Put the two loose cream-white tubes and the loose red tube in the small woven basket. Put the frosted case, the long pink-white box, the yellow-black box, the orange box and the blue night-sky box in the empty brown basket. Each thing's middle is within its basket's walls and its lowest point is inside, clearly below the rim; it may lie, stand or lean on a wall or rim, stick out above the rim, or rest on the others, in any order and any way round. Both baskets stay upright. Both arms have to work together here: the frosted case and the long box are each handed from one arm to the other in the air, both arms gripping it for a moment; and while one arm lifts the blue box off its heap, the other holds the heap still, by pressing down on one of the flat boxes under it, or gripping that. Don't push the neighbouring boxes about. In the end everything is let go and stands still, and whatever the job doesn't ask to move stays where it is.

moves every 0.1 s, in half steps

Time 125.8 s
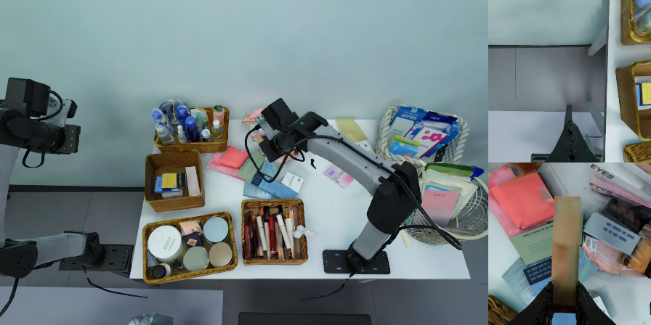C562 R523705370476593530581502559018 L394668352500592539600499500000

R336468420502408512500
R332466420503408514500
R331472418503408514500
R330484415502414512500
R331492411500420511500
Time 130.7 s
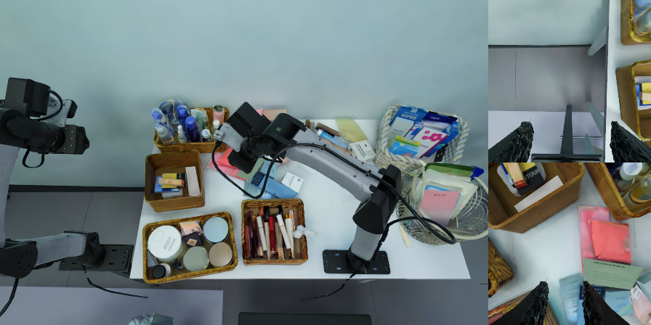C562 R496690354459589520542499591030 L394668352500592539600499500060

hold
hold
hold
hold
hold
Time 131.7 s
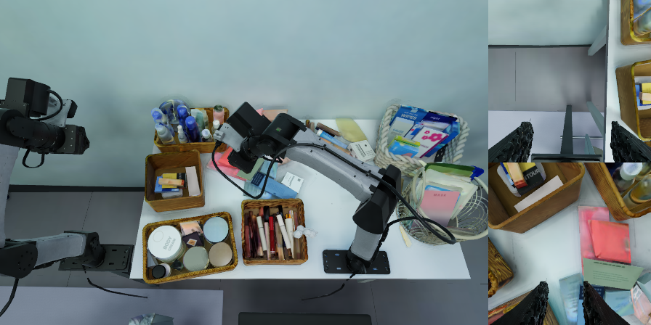C562 R496690354459589520542499591030 L394668352500592539600499500060

hold
hold
hold
hold
hold
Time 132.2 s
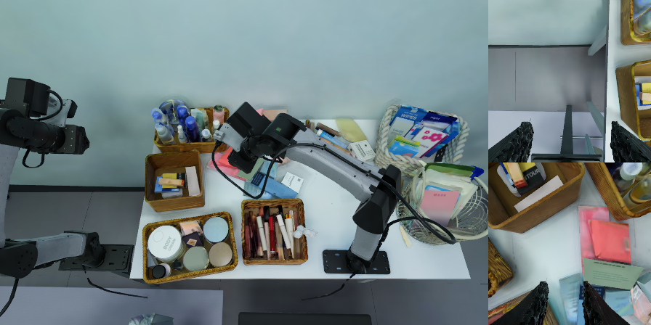C562 R496690354459589520542499591030 L394668352500592539600499500060

done
